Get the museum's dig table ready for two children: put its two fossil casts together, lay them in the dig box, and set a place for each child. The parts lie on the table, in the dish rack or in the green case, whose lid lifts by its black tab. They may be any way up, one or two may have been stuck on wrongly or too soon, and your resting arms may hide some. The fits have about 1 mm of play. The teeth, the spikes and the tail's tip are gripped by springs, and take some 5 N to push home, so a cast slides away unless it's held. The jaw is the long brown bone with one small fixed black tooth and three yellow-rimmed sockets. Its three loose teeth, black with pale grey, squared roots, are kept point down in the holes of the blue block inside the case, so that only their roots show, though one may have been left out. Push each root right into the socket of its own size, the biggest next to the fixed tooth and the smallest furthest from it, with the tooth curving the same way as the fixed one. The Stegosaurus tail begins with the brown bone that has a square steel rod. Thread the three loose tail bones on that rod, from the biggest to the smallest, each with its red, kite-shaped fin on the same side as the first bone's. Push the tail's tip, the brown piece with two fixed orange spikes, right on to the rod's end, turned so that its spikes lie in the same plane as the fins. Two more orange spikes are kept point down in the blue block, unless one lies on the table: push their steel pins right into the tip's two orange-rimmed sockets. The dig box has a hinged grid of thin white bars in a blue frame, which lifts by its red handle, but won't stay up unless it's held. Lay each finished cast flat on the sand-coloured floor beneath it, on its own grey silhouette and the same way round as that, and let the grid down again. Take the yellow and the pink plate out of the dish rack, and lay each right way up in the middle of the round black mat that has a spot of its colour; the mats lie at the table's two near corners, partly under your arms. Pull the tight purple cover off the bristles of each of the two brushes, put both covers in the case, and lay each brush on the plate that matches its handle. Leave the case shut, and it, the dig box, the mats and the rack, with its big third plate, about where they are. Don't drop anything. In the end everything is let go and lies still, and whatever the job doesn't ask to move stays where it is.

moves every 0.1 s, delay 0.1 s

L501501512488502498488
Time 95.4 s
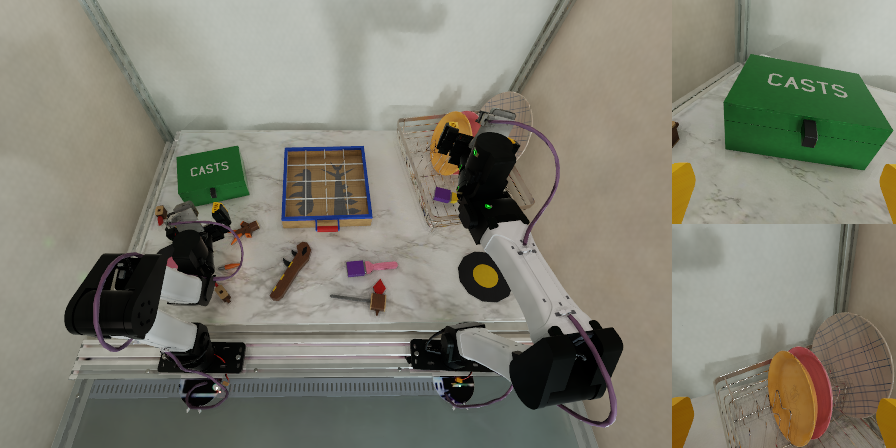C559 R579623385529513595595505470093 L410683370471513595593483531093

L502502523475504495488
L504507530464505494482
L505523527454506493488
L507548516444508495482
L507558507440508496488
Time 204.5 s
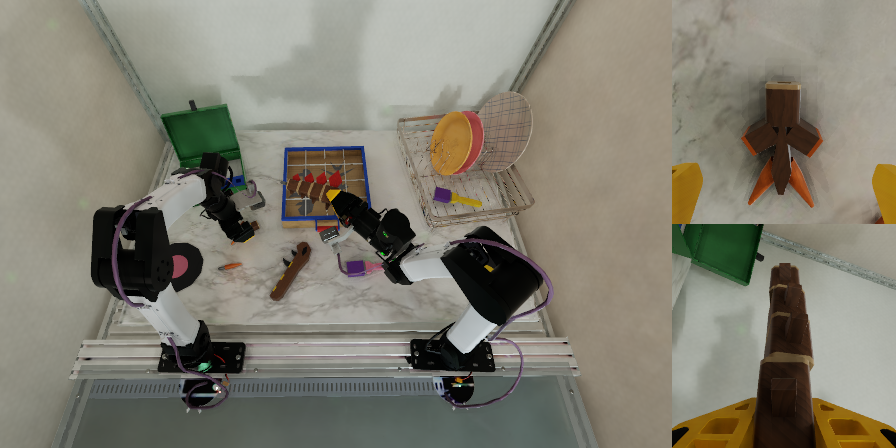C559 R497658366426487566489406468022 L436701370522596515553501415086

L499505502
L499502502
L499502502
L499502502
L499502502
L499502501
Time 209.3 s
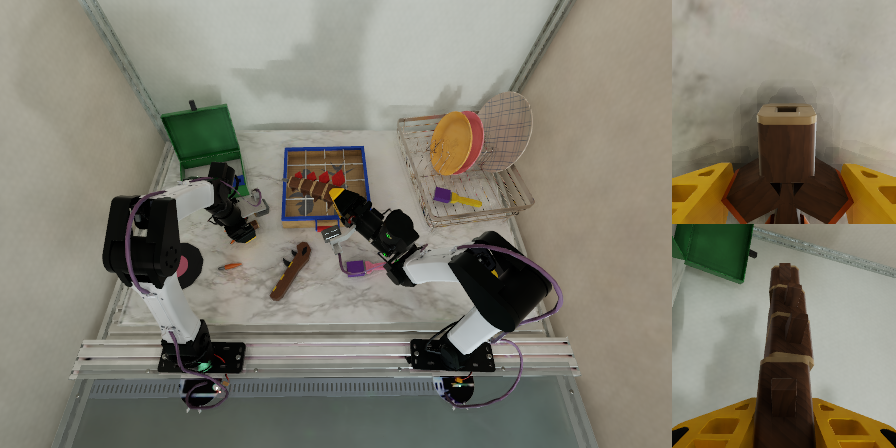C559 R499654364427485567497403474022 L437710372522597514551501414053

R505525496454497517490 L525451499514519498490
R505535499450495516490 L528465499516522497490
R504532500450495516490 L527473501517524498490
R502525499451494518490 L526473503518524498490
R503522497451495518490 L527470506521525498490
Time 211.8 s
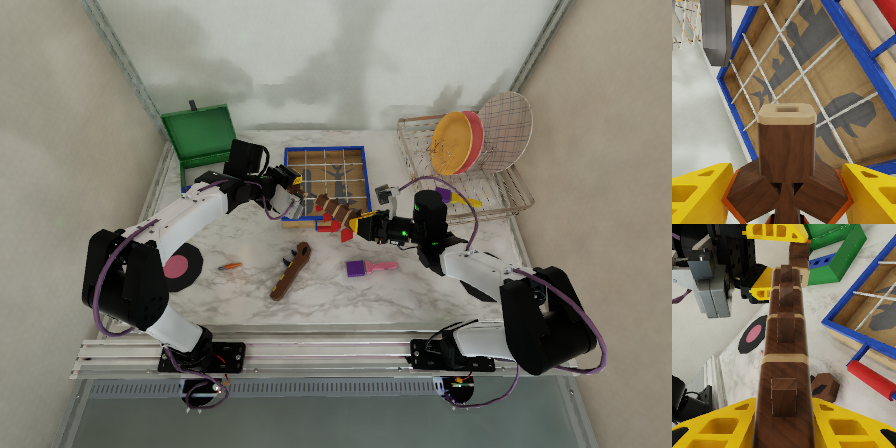C559 R512669354407524529538565566022 L476672380558568545459572445053

R499512494492495501490 L502486499505499497490
R500512498492498500490 L499489501503499499490
R500512502493500499490 L495491503502498500490
R500513501493500499490 L495491503
R500513501493499499490 L496491502
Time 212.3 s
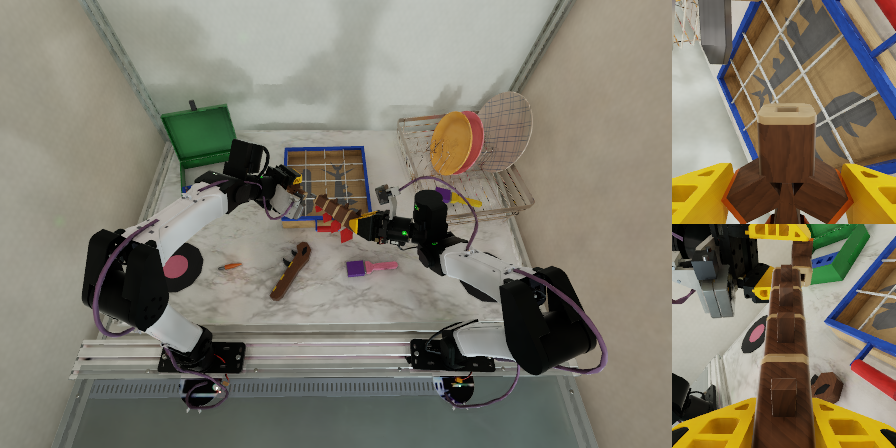C559 R512669354407523529537566566022 L476672380558568545459572445053

R500513501494499499490 L497491502
R500513501494499499490 L497491502
R500512501494499499490 L497491502
R500512501494499499490 L498491502
R500512501494499499490 L497491502
R500512501494499499490 L498491502
R500512501494499499490 L498491501
R500510500495499499490 L498491501
R500505499496499499490 L498491501
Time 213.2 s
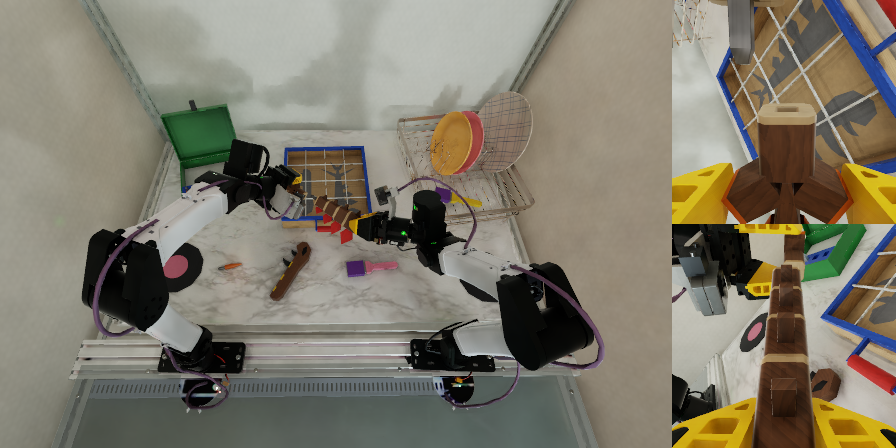C559 R512671354407525528538567564022 L476672380558568546459572445053

R500502498 L498491501
R500501498 L498491501
R500501498 L498491501
R500501498 L498491501
R500501498 L499492501
R500501498 L500494500
R499501498 L500496500
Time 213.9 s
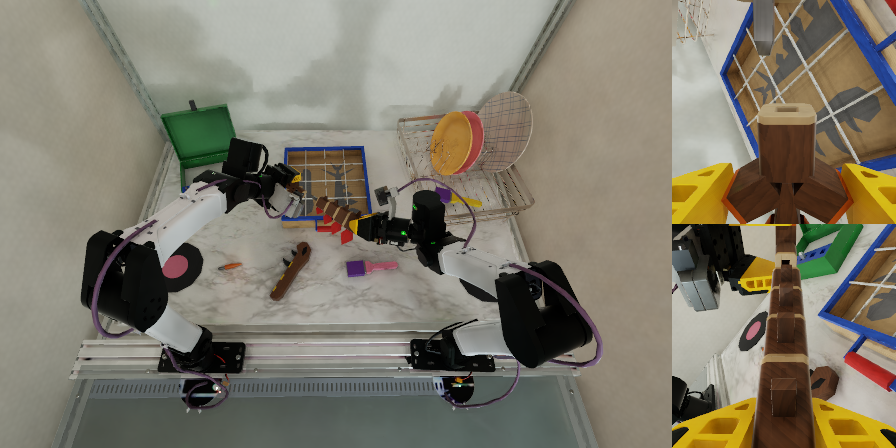C559 R512672355408526528538568562022 L476671380557567547459573445053

R499500498
R498498499
R498497499
R498497499
R498497499
R499498500 L510497499501500499490
R500500500500500500490 L521495499502500497490
L523502496500500497490
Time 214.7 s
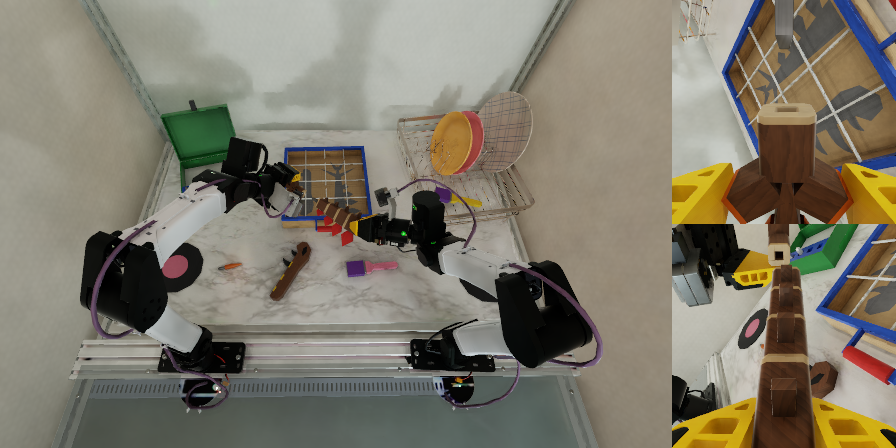C559 R512673354408527528539569561022 L476670380557567547459573445053

L525509492499501498490
L518508496501501499490
L511509499
L507509500
L506510500
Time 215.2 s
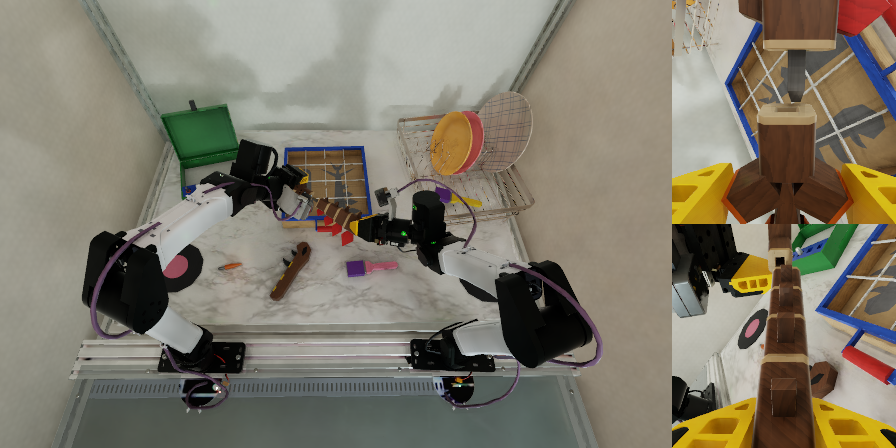C559 R512673354408527528539569561022 L481670378558567547459573446053

L503508500
L500507501499500501490
L500507501
L501507501
L502507500
L502507500
L502507500
L502507500
L502507500
L502507500
L501506500
L501506500
L501506500
L501506500
L500506501
L500509500
L500512500497500501490
L501510499
L501508499
L501507499
L500507499
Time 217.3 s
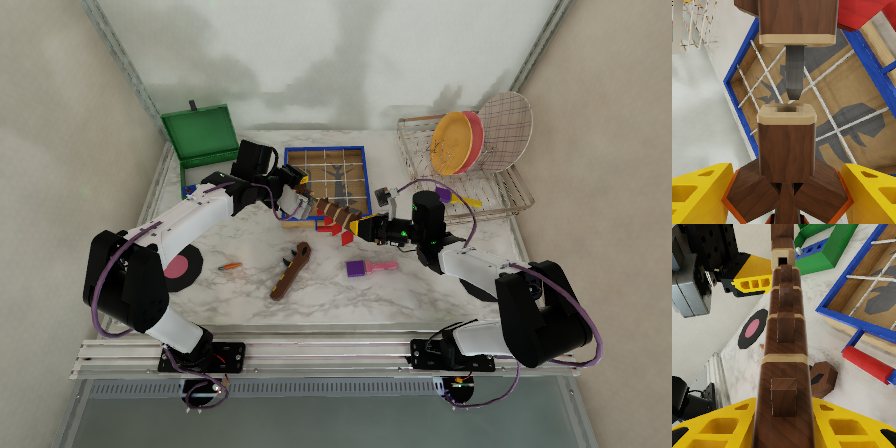C559 R512673354408527528539569561022 L480670379557567547459573445053

L500506499
L500506499
L500506499
L500506499
L500506499
L500506499
L500505500
L500502500
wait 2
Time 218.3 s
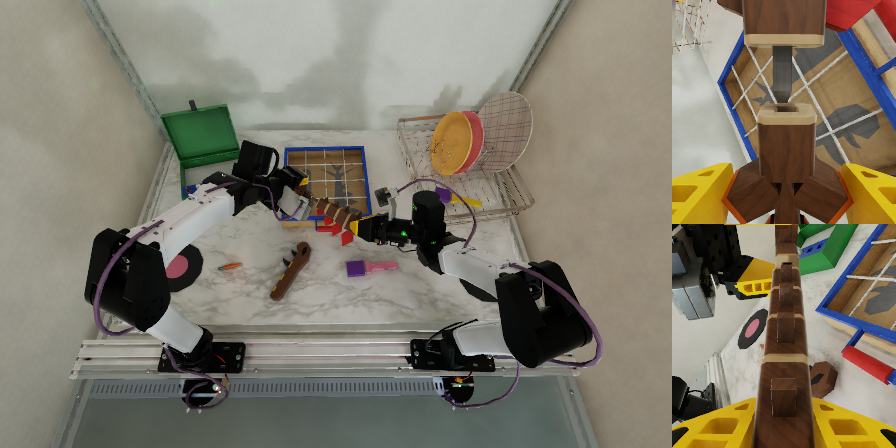C559 R512673354408527528539569561022 L480672379557569546459572444053

hold
L500501500498498498490
L500501499496495496490
L500501499497496497490
L500501499498498499490
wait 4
L506500496500502500490
L512500492500504500490
L515500491500504500490
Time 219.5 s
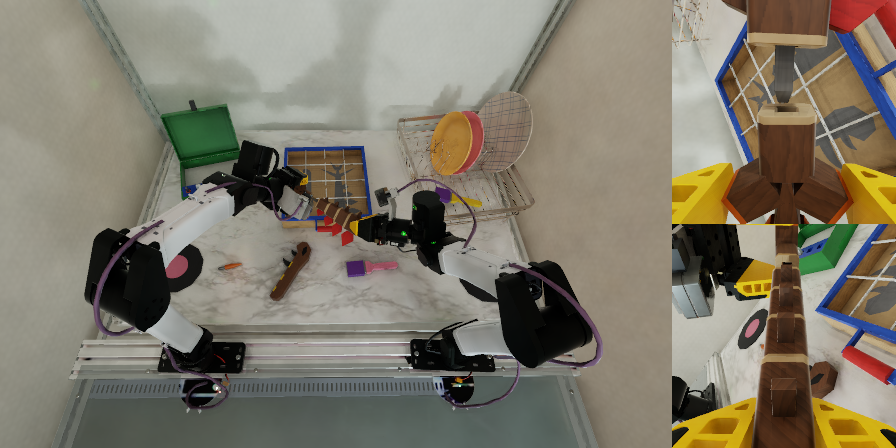C559 R512673354408527528539569561022 L481672378557569545461571442053

L516500490500505500490
L511500493500503499490
L507500495499501499490
L504500497
L504500497500501500490
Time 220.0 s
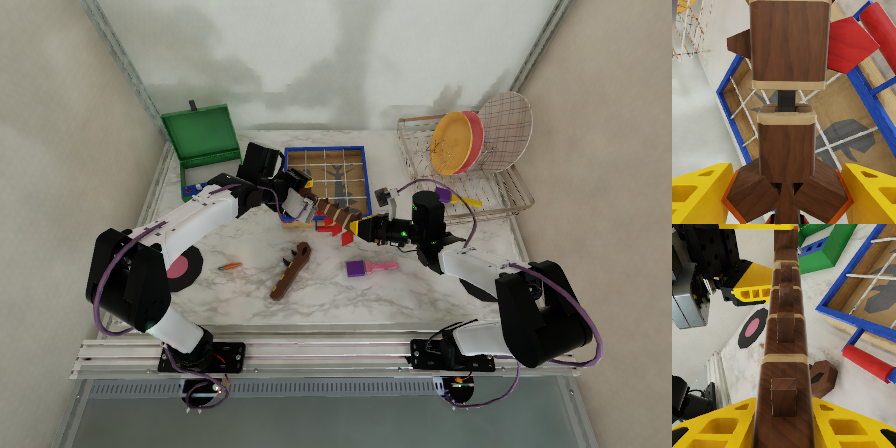C559 R512673354408527528539569561022 L484672376558569544459571443053

L501500499
L498500501500500500490
L498500501
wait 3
R500498501 L505500496501504499490
R499497502502500500490 L511500493502507498490
R498493504504501501490 L520500482499511495490
R497488507506501501490 L528499472497514493490
R497484510509502502490 L536500463494518491490
R496479513511503503490 L545499453492522488490
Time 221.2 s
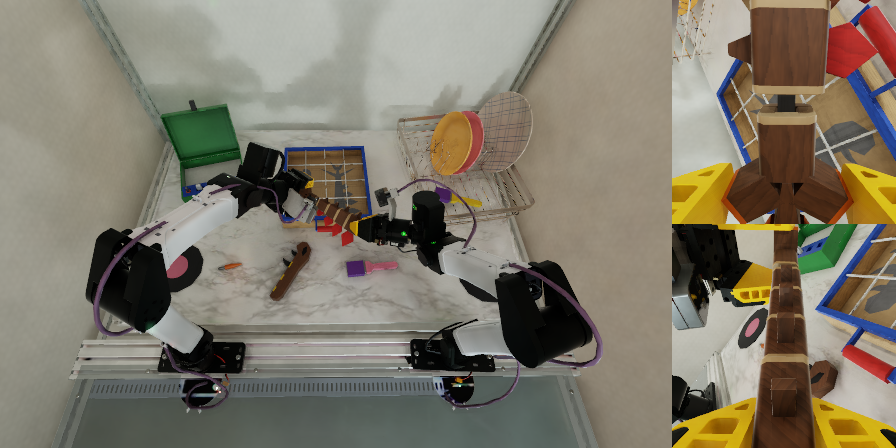C559 R512673354408527528539569561022 L484672376559569543459571443053

R496480513511503503490 L543499455492521489490
R497480513511503502490 L538500458492519489490
R499491507505502501490 L517500481498509495490
R502501501500501500490 L496501505504499501490
R502501501 L497501503503499500490
R502501501 L499501502503500500490
L500501501503500500490
L500501501503500500490
R500501500500500500520 L500501501503500500490
R500501500500500500520 L500501501503500500490
R500501500500500500517 L500501501503500500490
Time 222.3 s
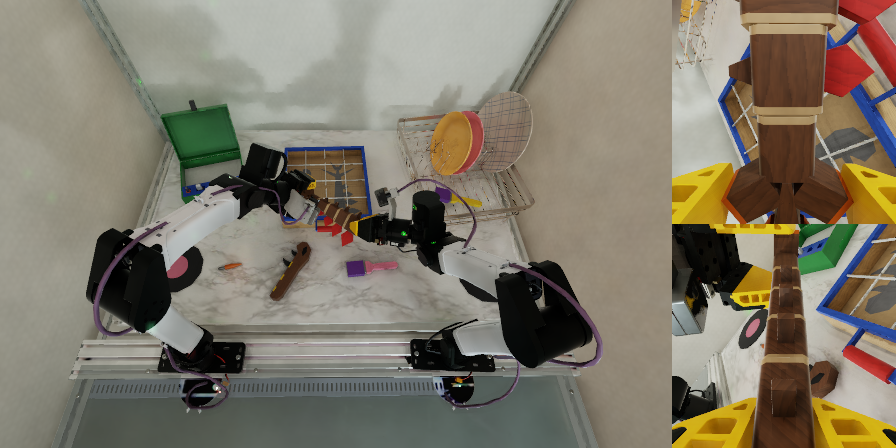C559 R512673354408527528538569561032 L485672375559569542458571443053

L501498501503501499490
R500502499 L503494503504501498490
R501502499 L503492503504501498490
R519500488499499499500 L504486507506500496490
R538498476498497499500 L505480510507498494490
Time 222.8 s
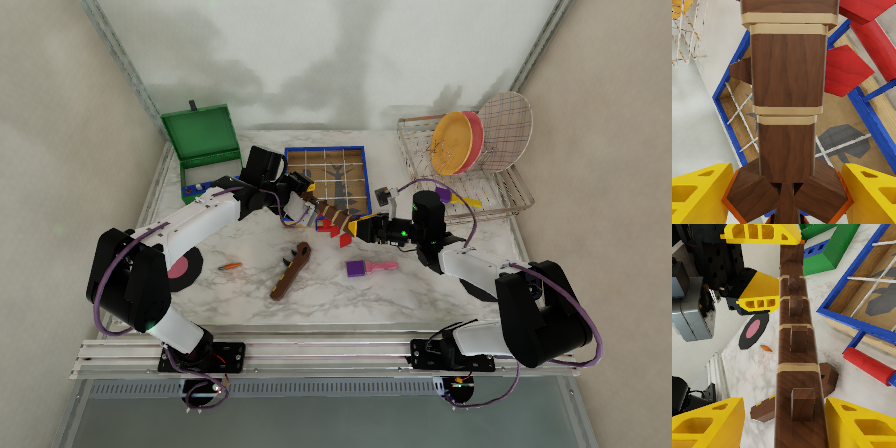C559 R513672354408526528538569561040 L485674375558569543457571444053

R537526470493497501500 L505481510507498494490
R524559464486496503500 L504483507506499495490
R508559459474495508510 L507471500502498495490
R503528461470496513510 L510459493500497495490
R502464470470499517518 L510444500504504485490
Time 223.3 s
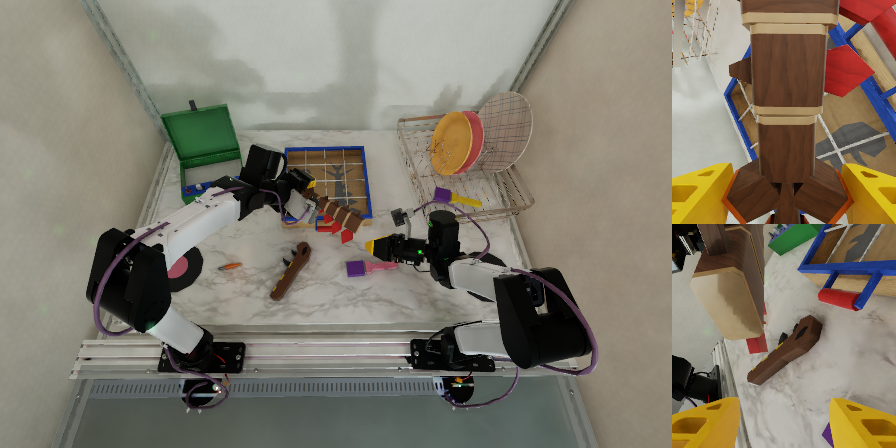C559 R523685345407527524536579550048 L485672377558567546459573445053

R504430476466500518514 L510432508508511476490
R506417473459500518520 L500455517507518467490
R506422470450499517514 L492475526507521462490
R499451484442497516512 L494485520507524460490
R492470500439496515505 L499496506505527460490
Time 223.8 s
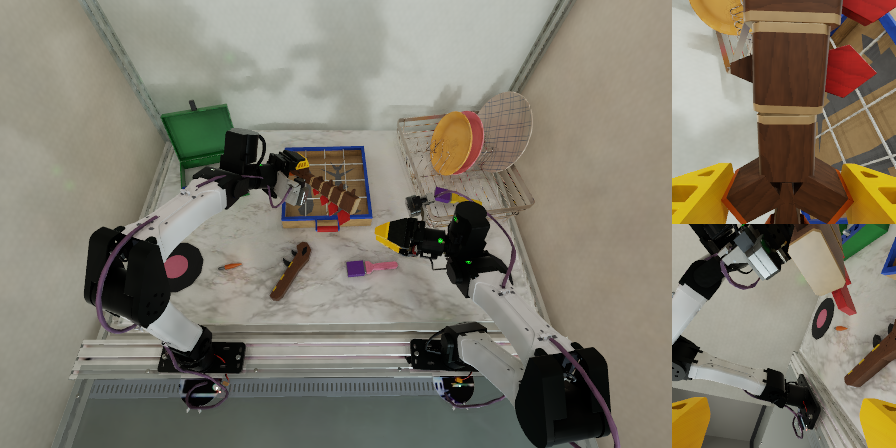C559 R524651337402508518513597522079 L481663387579544542479585452053

R482487520446499513500 L506481482507526463490
R475491532458503512500 L509459466512523466490
R469492525474504508500 L509459466511519474490
R470487519488505506500 L507467474508515480490
R478487514496506504500 L505472483508511487490
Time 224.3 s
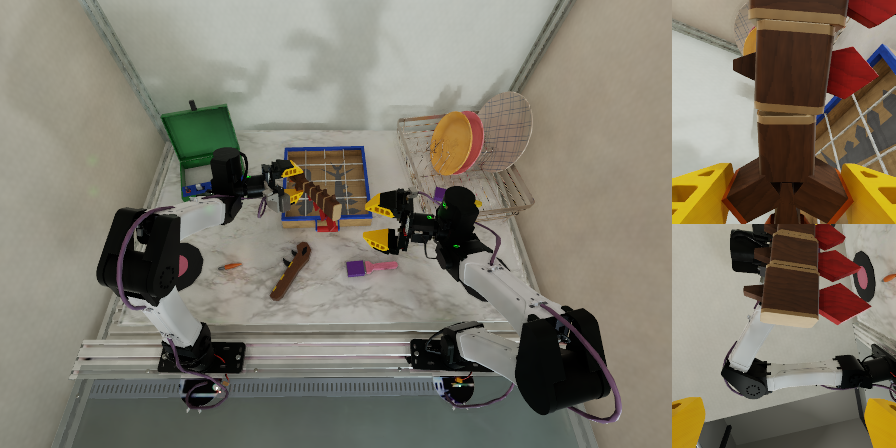C559 R515649343401505511501596472081 L482663381596511527501591458053

R485493513498506503500 L503481489506508493490
R493497511499506501500 L502490492502505496490
R496499509501505500500 L501495494498504497490
R498499508500504500500 L504497492499504499490
R498500507500504500500 L507498489500504500490
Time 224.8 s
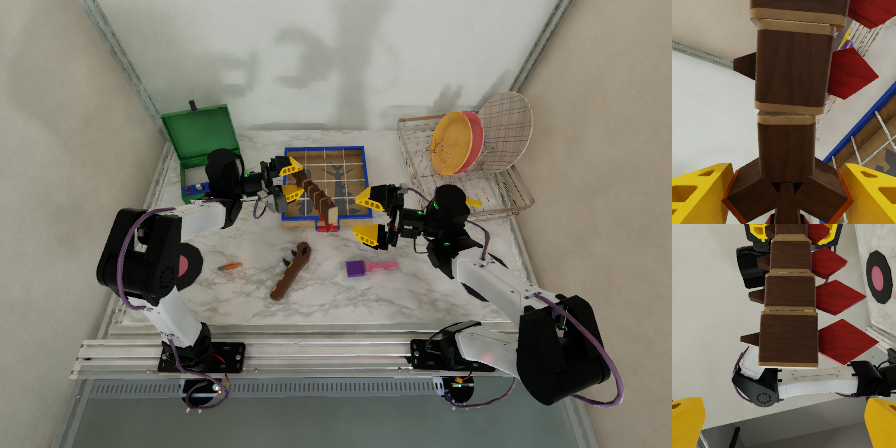C559 R512648345401503514499596472081 L482658379597504523504593464053

R499503505498503500500 L506499490500504500490
R500506504496502499500 L504499491499504500490
R500507503496502499500 L504498491499503500490
R500507503496502499500 L504497492499503500490
R500507504496502499500 L504497492499503500490
R500507504496502499500 L504497492499503500490
R500507504496502499500 L504497492499503500490
R500507504496502499500 L504497492499503500490
R500507504496502499500 L504497492499503500490
R500506503496502499500 L504497492499503500490
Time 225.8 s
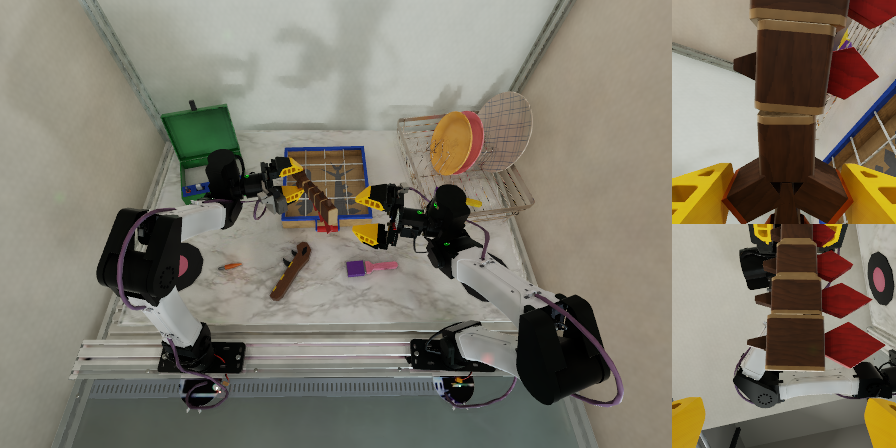C559 R512647345401502514498596472081 L483659379597504523504593465053

R500505503497502499500 L504497492499503500490
R500504502 L502497494
R500504502 L501496495
R500504502 L500496496
R500504502 L500496497
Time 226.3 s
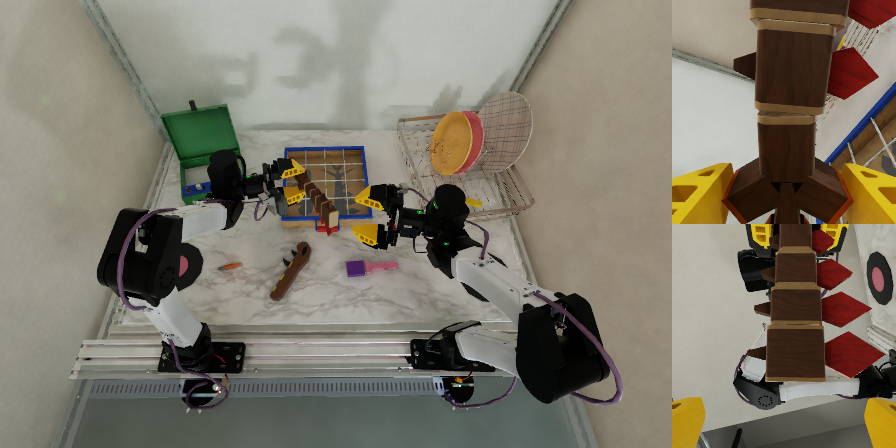C559 R512648345401503514498596471081 L484659378598505521503593464053

R500504502 L500496497
R500504501 L500497497
R500504500 L500497497
R500504500 L500497497
R500503499 L500497497
R500503499 L500497497
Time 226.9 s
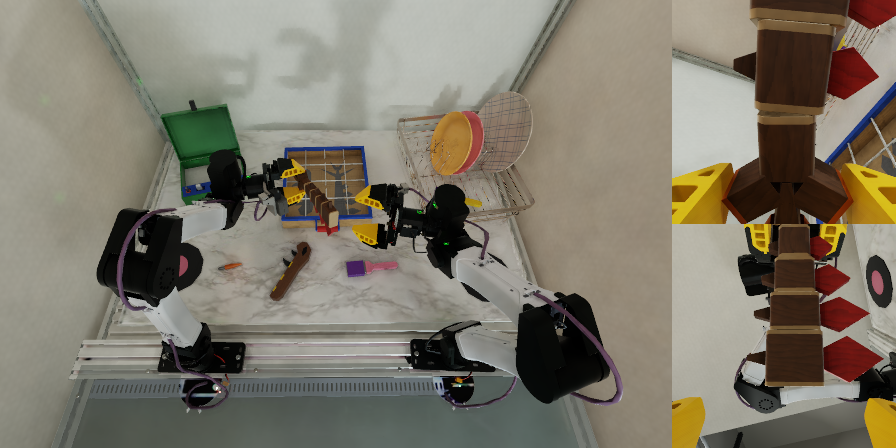C559 R512648346401503516498595470081 L484659378598505521503593464053

R500503499 L500497497
R500503499 L500498498
R500503499
R500503499
R500502499
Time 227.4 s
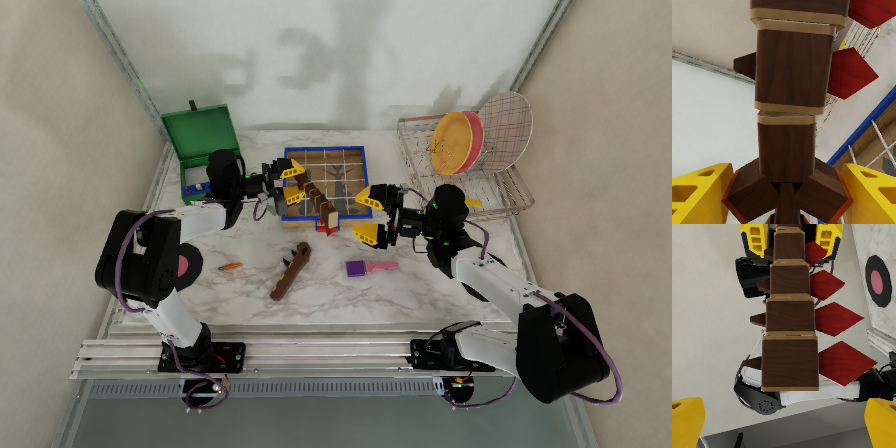C559 R512648346401503516498595470081 L484658377598504520503593464053

hold
hold
hold
hold
R491497501502501501500 L500499500
R482493504504502502500
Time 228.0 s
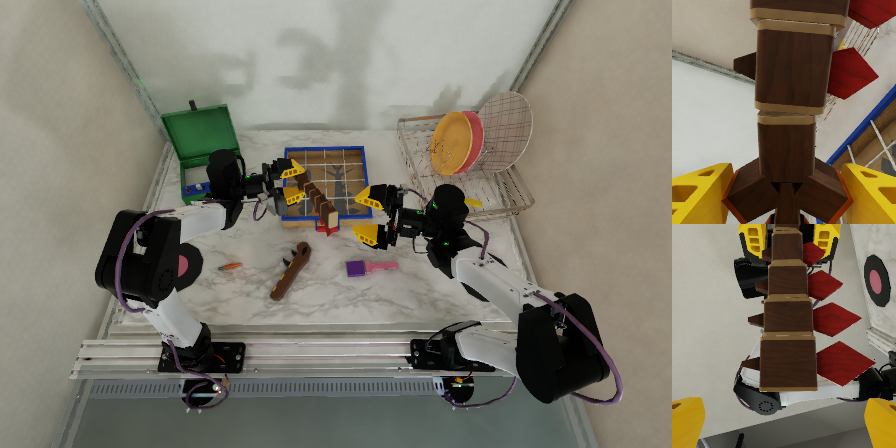C559 R512649346401504516499595469081 L484658377598505520503593464053

R477492504505501502500
R478490507506502502500
R481485509507503503500
R482481509508502504500
R483481509508502504500
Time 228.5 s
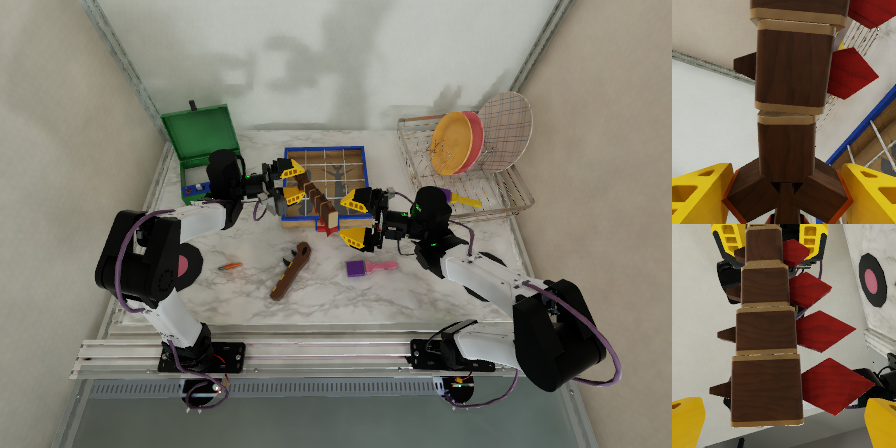C559 R504652346401506516501594466081 L484658377598505520503593464053

R483481509508502504500
R488481507509501504500
R493481505510501504500
R497482505509501504500
R498482504508500504500
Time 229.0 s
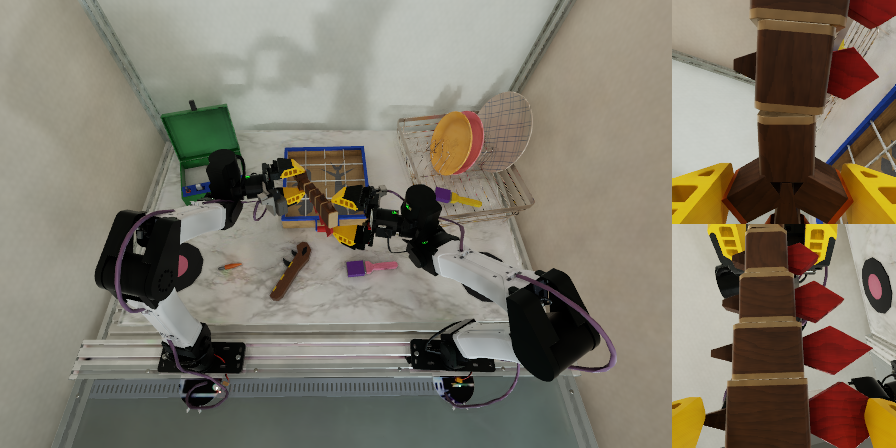C559 R500652347402506517500595467081 L484658377598505520503593464053

R499487501506499503500
R500492500504498503500
R500492500504498503500
R500492500504499503500
R500492500504499503500
R500492500504499503500
R500492500504499503500
R500492500504499502500
R500492500504499502500
R500492500504499502500
R500492500504499502500
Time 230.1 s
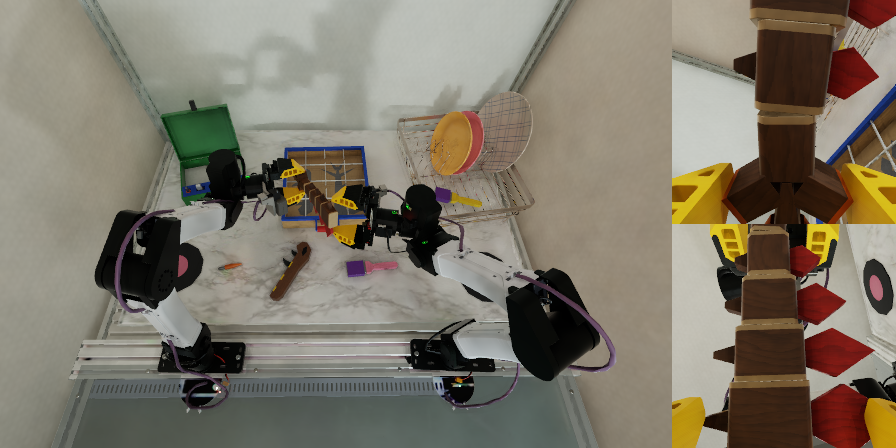C559 R500651347402506517500595467081 L484658377598505520503593464053

R500493500504499502500
R500493500504499502500
R500493500504499502500
R500492500504499502500
R501482499510498504500
R502473498515496505500
R502474497513496505500
R501477496509496504500
R500490498503498502500
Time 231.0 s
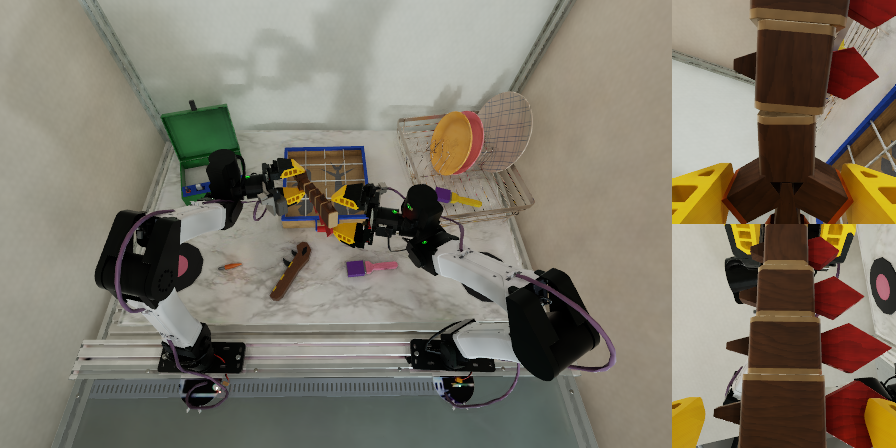C559 R499649347401503516499596472081 L484658377598505520503593464053

R499501499499500499500
hold
hold
hold
hold
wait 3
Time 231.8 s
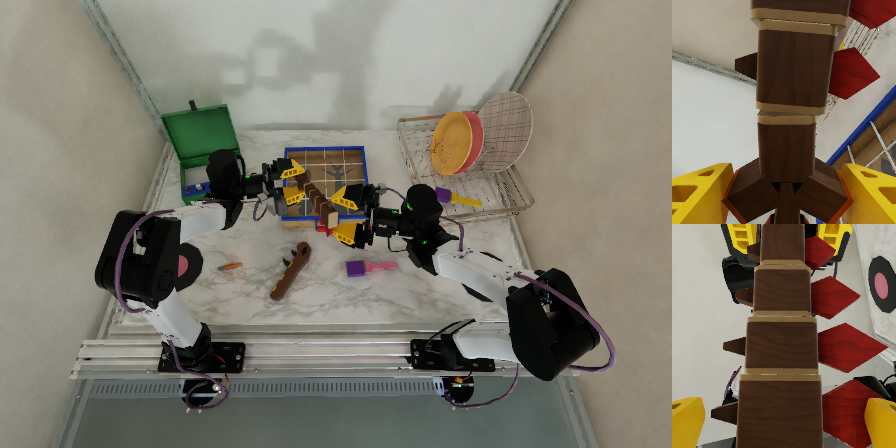C559 R499650347401504516499596470081 L484658377598505520503593464053

R500497500
R500496500
R500496500
R500496500
R500497500501500501465
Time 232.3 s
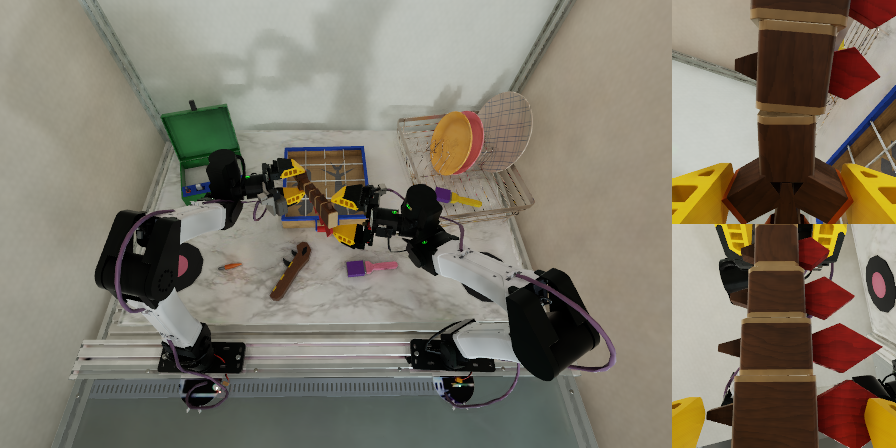C559 R499651347401505516500595469081 L484658377598505520503593464053

R500498500501500501465
R500498500501500501460
R500498500501500501460
R500500500500500500460
R500500500501500500460
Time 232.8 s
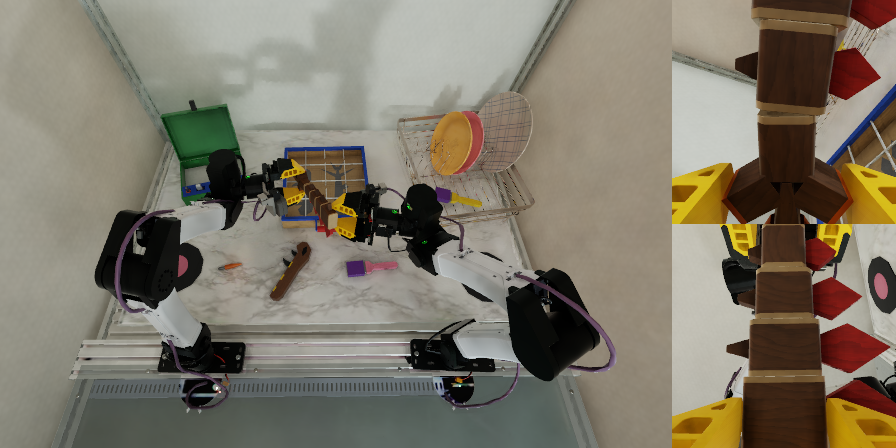C559 R499650347401504516499595470041 L484658377598505520503593464053

R500500500501500500460
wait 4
R502504508499504499490 L505496490503506500490
R505508517498509498490 L510492478507512500490
R507512524497514497490 L515489467510517500490
R508515531496518496490 L520485457513523500490
R508515531496518496490 L520485458512523499490
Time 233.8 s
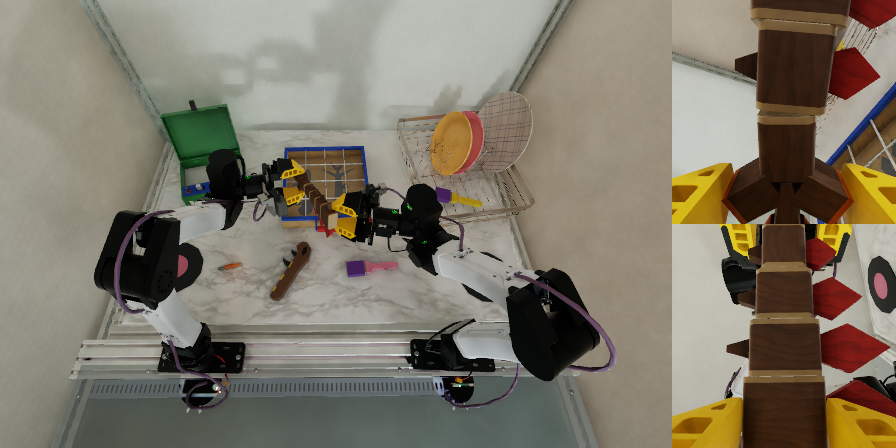C559 R499650347401504516499596470041 L484658377598505520502594465053

R508515531496518496490 L519486459511523498490
R503507514498508498490 L509493482509511500490
R498499497500499500490 L499499504507499502490
R498499498 L500499503507500502490
L501499502507501501490
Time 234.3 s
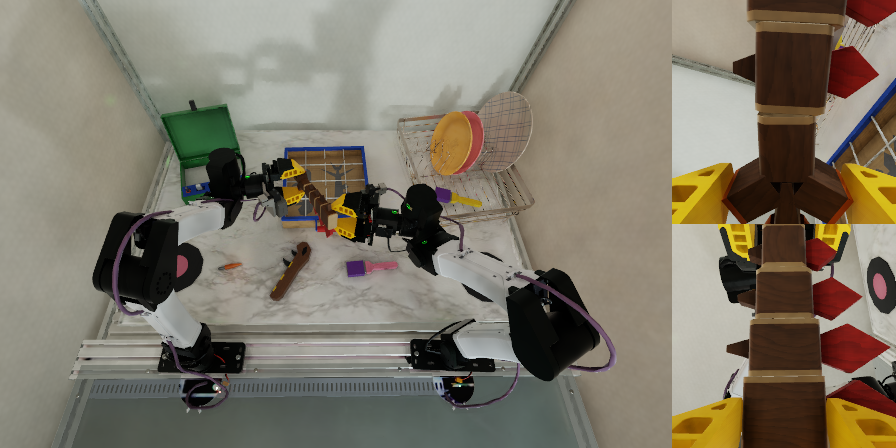C559 R499650347401505516500596471041 L484658377598506520501595468053

L501498501506501501490
L501498501506501501490
L501499501506501501490
L501499501506501501490
L501498501506501501490
L501499501506501501490
L501499501506501501490
L501498501506501501490
L501498501506501501490
L501499501506501501490
L501499501506501501490
L501498501506501501516
L501499501506501501516
L501498501506501501514
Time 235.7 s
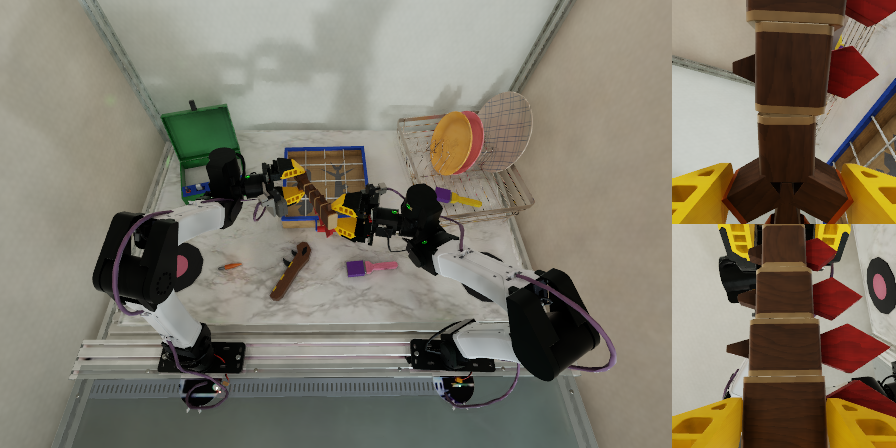C559 R499651347401505516500595470041 L484658377598506520500595468060

R500496499 L501500501506501501500
R500496499 L501500501506501501500
R500496499 L501500501506501501500
R500496499 L482504499500502500500
R500496499 L463508498495503499500
R500496499 L456514493484501498500
R500496499 L456519488474498498500
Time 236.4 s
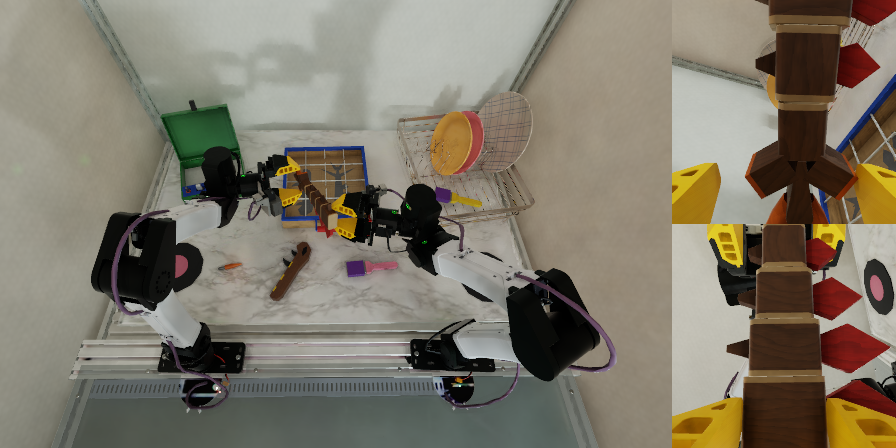C559 R499651347402506517500595469041 L478657377598506520501594467067

R500496499 L471522485469496498500
R500496499 L480526486466493498500
R500496499 L484528487463491498500
R500496499 L484529488460489498500
R500496499 L483529488457486498500
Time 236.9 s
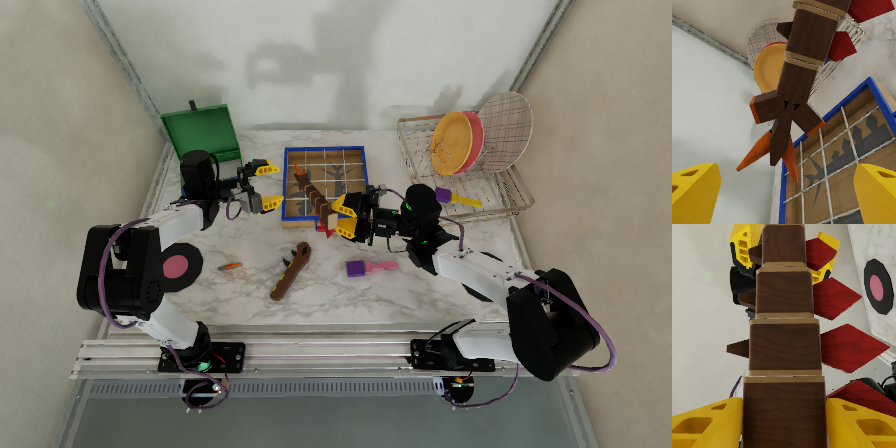C559 R499651347402506517500595469041 L469659374597509524507581441067

R500496499 L483530488454484497500
R500496499 L482532487452482497500
R500496499 L481533487450481496500
R500496500 L481534487450480496500
R500497499 L481535486450480496500
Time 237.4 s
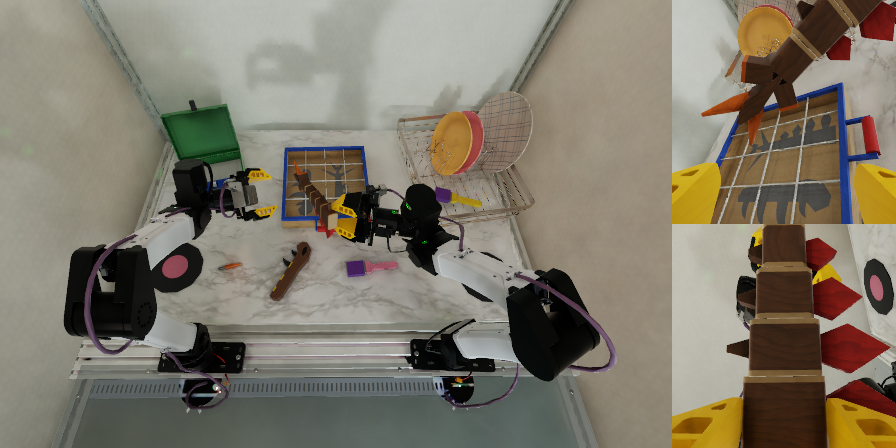C559 R499651347402506517500595469041 L464663370592518534523545414067

R500496499 L481535485450479495500
R500497500 L481535484451479495500
R500497500 L480535483451478495496
R500497499 L480535483451477495500
R500497499 L480532484453476495500
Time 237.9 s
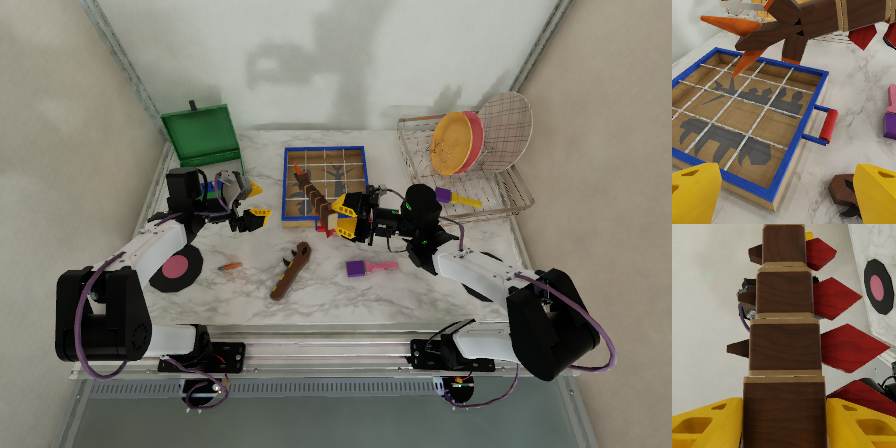C559 R499651347402506517500595469041 L459667367585532542545497411066

R500497499 L481527486455476495500
R500497499 L481525486456475495500
R500497500 L480523487457475495500
R500497500 L480521487459474495500
R500498499 L479520486460473495500
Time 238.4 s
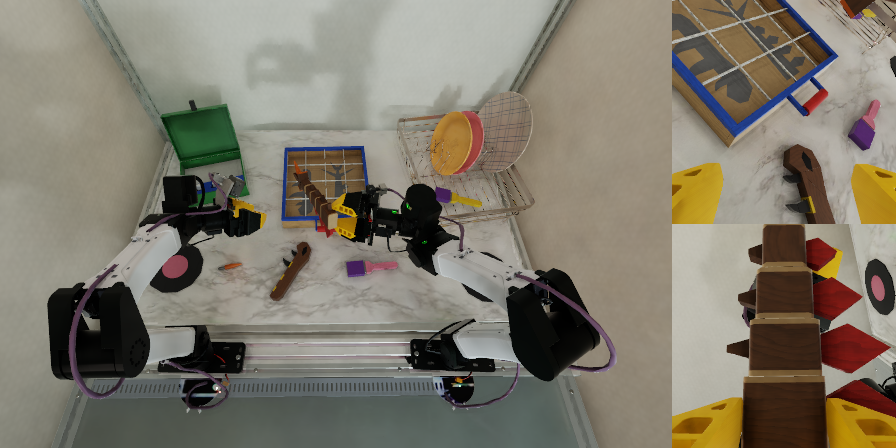C559 R499651347402505517500595469041 L454673362576548545565454440065

L480520485460472496500
L479520484460471496500
L479520484461470497495
L479521483461470497495
L480522482461469498500
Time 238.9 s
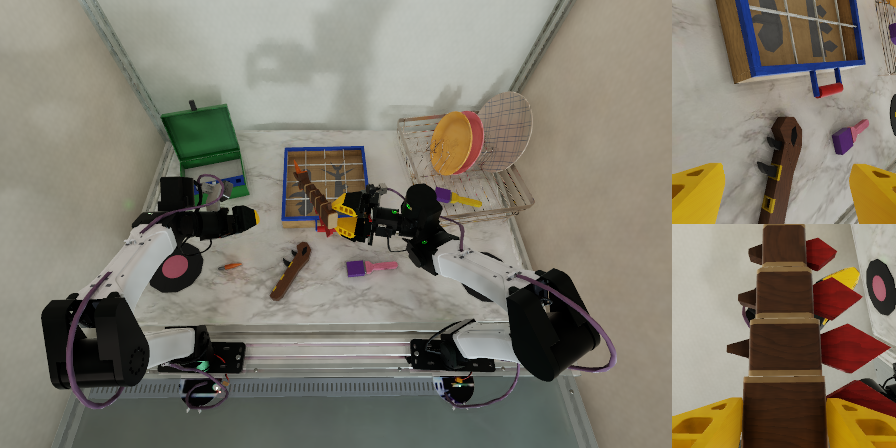C559 R499650347402505517500595470041 L449677357565563543573432490062

L481523481461469499500
L482525479461469500500
L483527478461469501500
L482527477461468502500
L481527477461467503500
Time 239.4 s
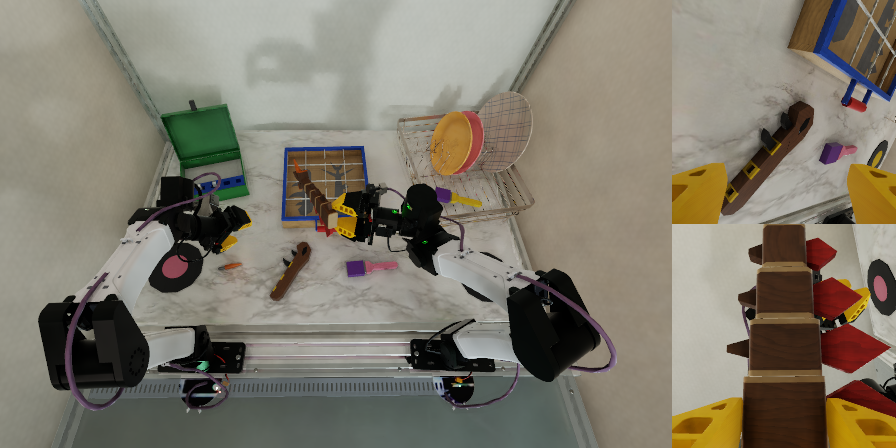C559 R499650347402505517499595470041 L443682352552578536564437544061

L481526476462466504500
L481525475463466505500
L481525473464465506495
L481524473464465507495
L480524472465464509500
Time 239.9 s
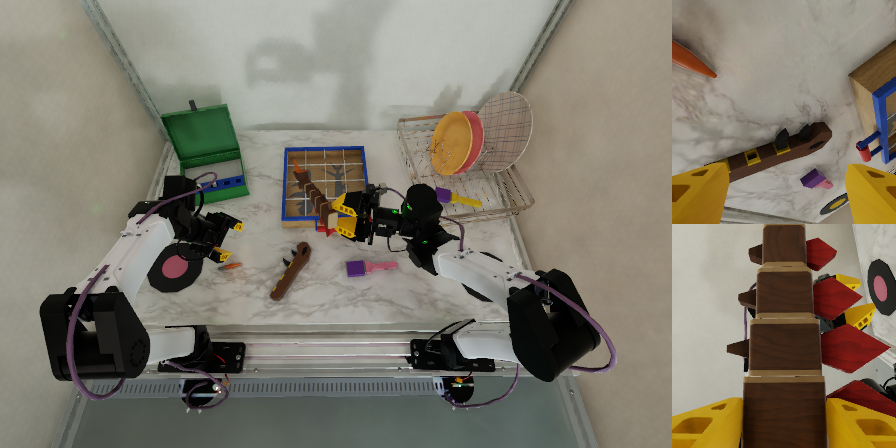C559 R499650347402505517499595470041 L437687347538589524536462585057

L480523472466464510500
L481522472469467511500
L481521473471469512500
L483530474474473511500
L485540475477476511500
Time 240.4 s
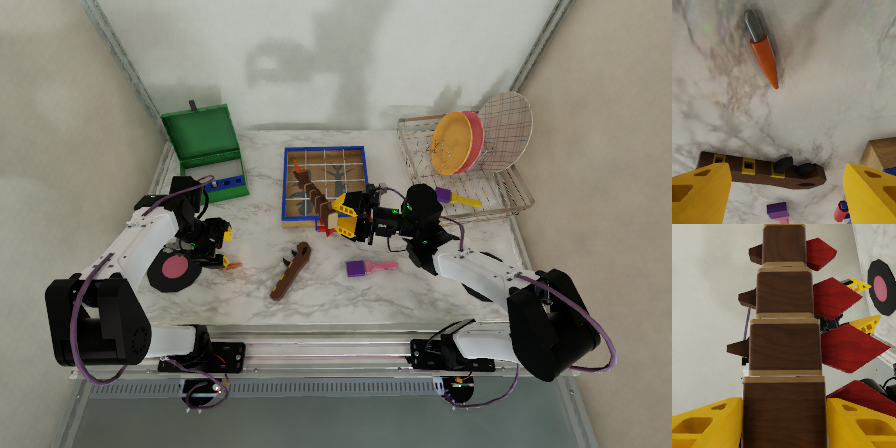C559 R499650347402505517499596471041 L432692342524597509494492600056

L489544477481484509500
L493547478485491507500
L495538484490497505500
L495530487493499504500
L495522488494502503500
